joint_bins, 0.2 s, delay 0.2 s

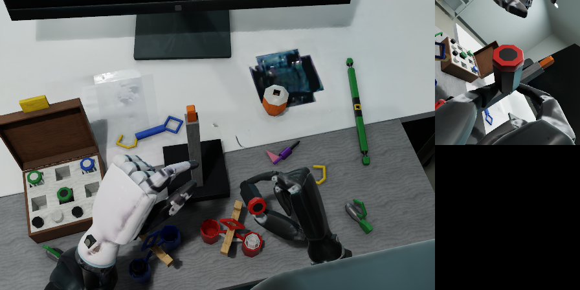R joints -11 -15 35 -15 -33 -3 -33, 376 -23 211, 52 86 5, 49 -34 80, 17, tips 3 91 172, 5 133 184, -7 91 119, -27 92 121, -46 95 119. L joints -25 32 -23 -22 34 -15 19, 370 60 301, 25 -95 -16, 20 -11 97, 35, tips 14 101 164, 16 159 170, 22 103 108, 41 105 108, 58 110 104. Camera 107 80 868, 47 -10 -88, -20 -98 0

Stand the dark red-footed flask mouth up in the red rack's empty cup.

128 124 125 125 182 125 146 17 128 128 128 128 128 128 128 128 128 128 128 128 128 128 128 121 129 114 129 129 137 135 92 128 128 128 128 128 128 128 128 128 128 128 128 128 128 128
